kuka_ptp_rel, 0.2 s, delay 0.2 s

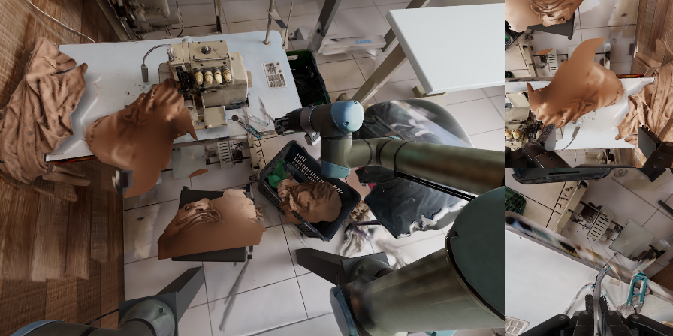R joints 89 -66 124 -179 -71 -30, 592 -136 61, 47 33 -82, -57 82 0, 8. L joints 73 -127 111 -103 -82 -14, 373 412 436, 49 0 -87, 0 100 0, 88. Camera 229 64 702, 29 -12 -95, -15 -99 8

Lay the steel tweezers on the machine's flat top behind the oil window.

R: PTP_REL {A1 -0.54, A2 -5.04, A3 -4.07, A4 11.07, A5 2.85, A6 -7.31}
R: GRIP(0.0)
